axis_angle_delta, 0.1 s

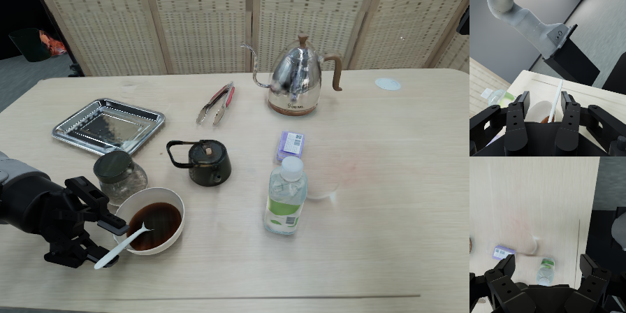R 331 -250 316, 1 -1 -100, -100 -3 -1, 85. L 251 178 81, -36 -91 -19, -57 38 -73, 43. Camera 117 -11 403, 68 2 -73, 1 -100 -2

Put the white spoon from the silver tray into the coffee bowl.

left position: 0.4 1.3 0.4; gripper: 4.2
